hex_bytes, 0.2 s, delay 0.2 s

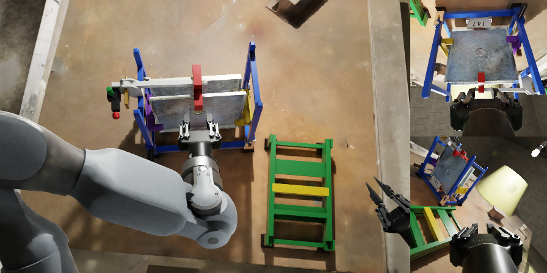R 405 928 197, -41 28 87, 61 -62 49, 21. L -18 835 344, -6 49 87, -100 -3 -5, 39. Camera 1149, 0 95 32, 100 0 0

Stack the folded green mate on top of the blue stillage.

800800800800800800CB58027FF8048008008009C4
